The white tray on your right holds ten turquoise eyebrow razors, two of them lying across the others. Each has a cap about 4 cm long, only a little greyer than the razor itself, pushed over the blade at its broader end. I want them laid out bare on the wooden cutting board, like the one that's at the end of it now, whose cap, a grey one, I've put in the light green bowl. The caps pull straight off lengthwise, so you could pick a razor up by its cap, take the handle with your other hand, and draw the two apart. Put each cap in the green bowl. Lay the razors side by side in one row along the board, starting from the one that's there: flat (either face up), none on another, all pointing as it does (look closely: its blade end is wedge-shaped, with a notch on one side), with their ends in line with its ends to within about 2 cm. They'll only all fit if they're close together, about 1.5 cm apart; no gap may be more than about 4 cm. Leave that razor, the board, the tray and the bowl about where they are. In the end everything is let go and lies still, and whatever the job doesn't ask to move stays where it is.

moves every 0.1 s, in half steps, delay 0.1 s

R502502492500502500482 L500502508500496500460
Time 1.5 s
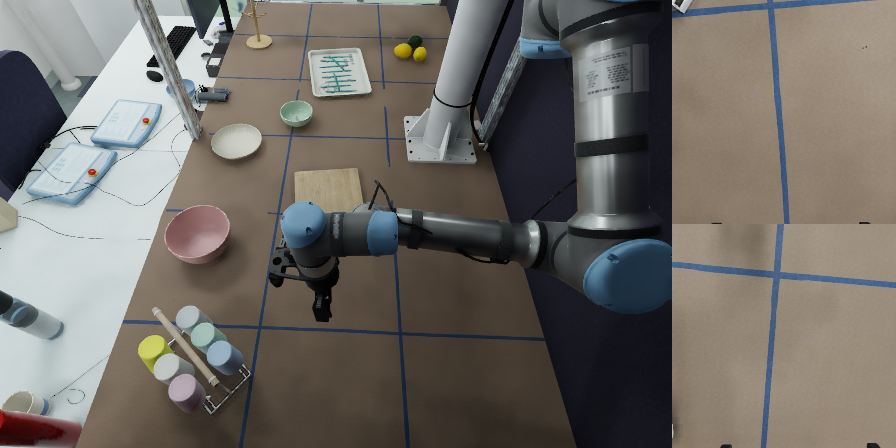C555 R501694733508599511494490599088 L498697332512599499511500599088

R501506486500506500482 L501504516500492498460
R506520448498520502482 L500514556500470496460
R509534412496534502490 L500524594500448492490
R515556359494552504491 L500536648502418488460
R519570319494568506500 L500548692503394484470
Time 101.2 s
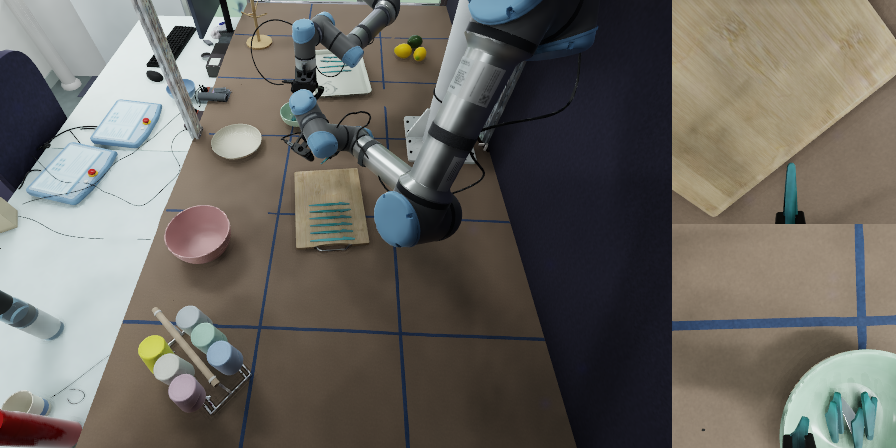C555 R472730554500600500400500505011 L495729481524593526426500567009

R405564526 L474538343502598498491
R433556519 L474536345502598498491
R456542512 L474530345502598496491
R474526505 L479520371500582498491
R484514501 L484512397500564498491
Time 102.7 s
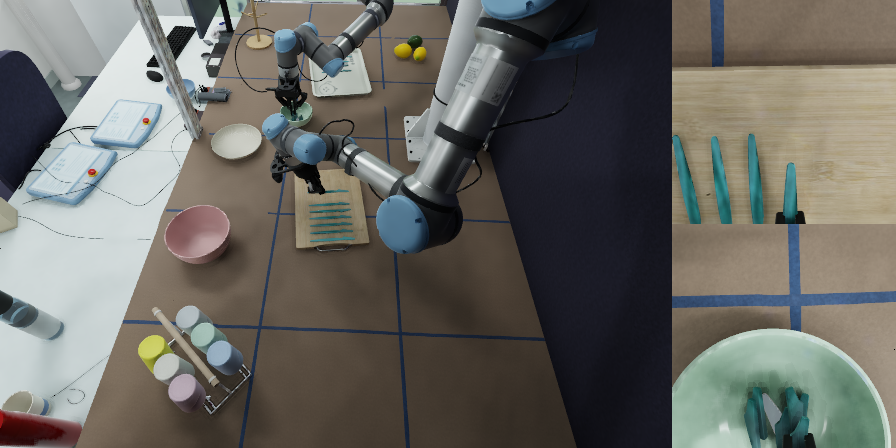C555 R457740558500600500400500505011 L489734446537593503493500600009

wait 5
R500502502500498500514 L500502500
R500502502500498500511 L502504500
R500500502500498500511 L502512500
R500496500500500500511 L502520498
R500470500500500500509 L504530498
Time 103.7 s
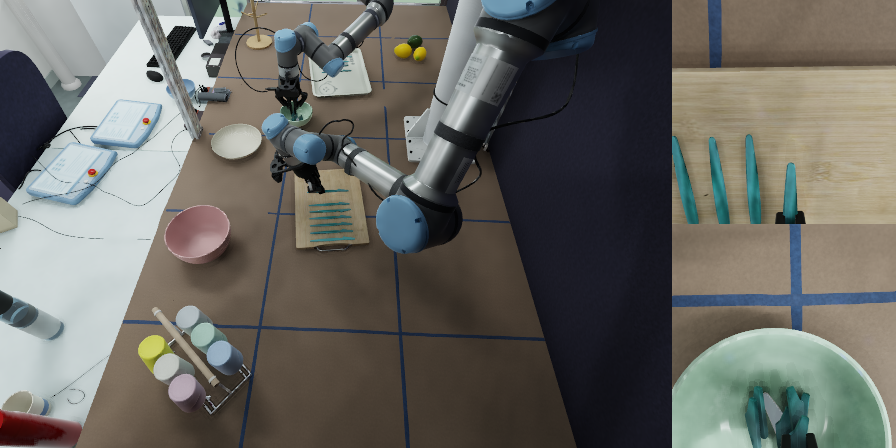C555 R457740559500600500400500504018 L489735446537593503493500600009

R500442500 L504538498
R513428520500510500500 L504538498
R526420539500518500500 L504536498
R557438584500538500500 L504530500
R585458623500556500500 L504524500
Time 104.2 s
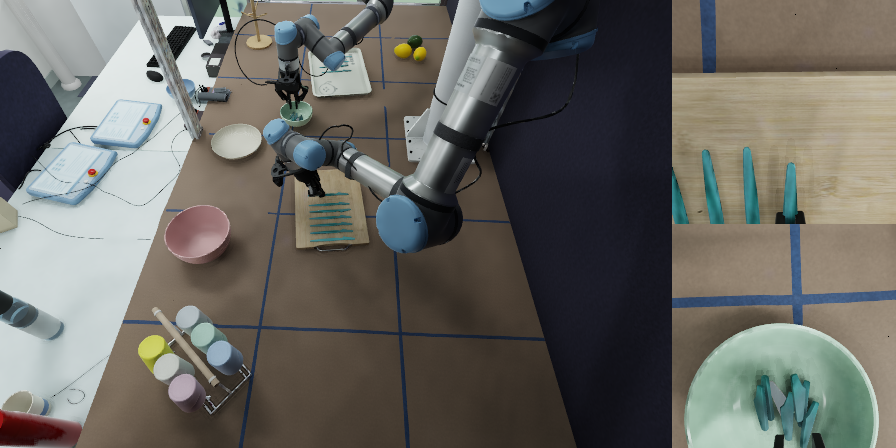C555 R458733560500600500400500507021 L489739446537593503493500600009

R612474660500572500500 L504516502
R631486685500584500500 L502512500
R642490699500590500500 L502508500
R648492708500594500500 L502506500
R652494710500596500500 L502504500
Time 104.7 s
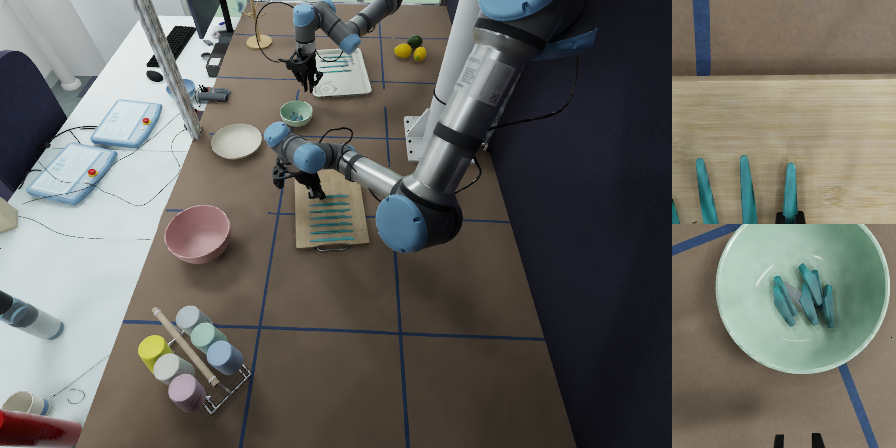C555 R475729584500600500409500543021 L490742446537593503493500600009

R654494712500596500500
R656498710500596500500
R656502710500596500500
R656528708500596500500
R654552708500596500500
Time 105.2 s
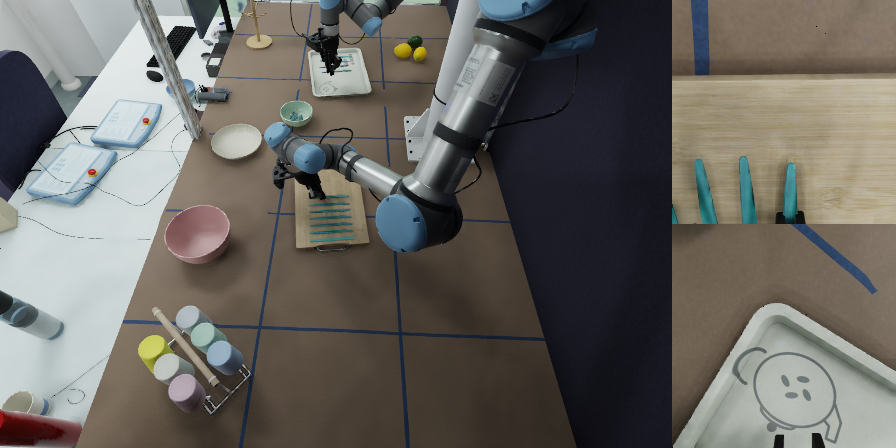C555 R497729617500600500441500581021 L490742446537593503493500600009

R639554687500586500500
R625548667500578500500
R591530623500558500500
R563516584500540500500
R538508549500524500500
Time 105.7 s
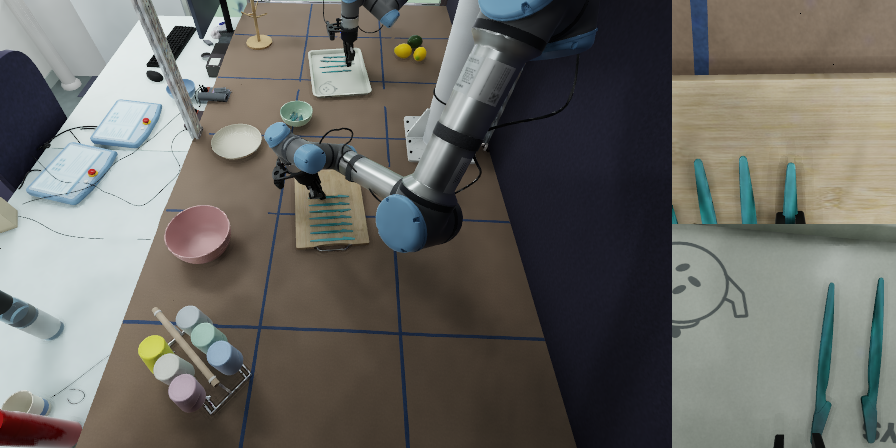C555 R517736644500600500480500598021 L490742446537593503493500600009

R521504525500512500500
R510502512500506500500
R506500504
hold
hold
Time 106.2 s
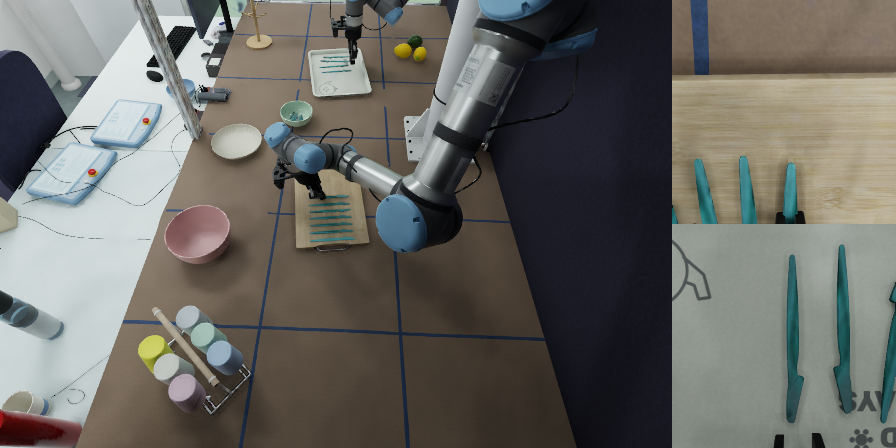C555 R521737648500600500488500599021 L490742446537593503493500600009

hold
hold
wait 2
R496508498 L500500500500500502514
R492514498 L500500500500500502507
R480536497 L500498500500500502507
